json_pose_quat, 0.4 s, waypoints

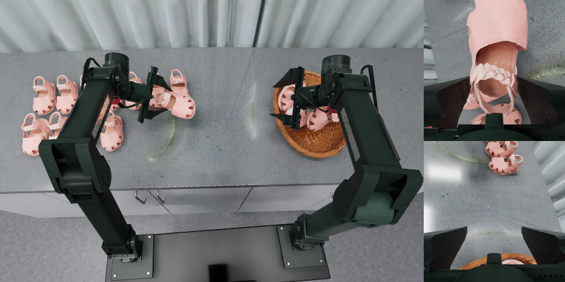R 382 -200 198, 40 58 -71, 91 -19 36, 83. L 439 129 148, 24 -65 -72, -74 37 -57, 59. Camera -23 17 823, 41 -3 -91, -7 -100 0
{"right": {"position": [0.382, -0.200, 0.198], "rotation": [0.081, -0.674, -0.631, -0.375], "gripper": 0.083}, "left": {"position": [0.439, 0.129, 0.148], "rotation": [0.048, 0.424, -0.825, 0.370], "gripper": 0.059}}

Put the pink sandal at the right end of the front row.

{"right": {"position": [0.364, -0.255, 0.160], "rotation": [-0.067, -0.612, -0.729, -0.298], "gripper": 0.084}, "left": {"position": [0.432, 0.187, 0.122], "rotation": [0.036, 0.264, -0.939, 0.218], "gripper": 0.052}}
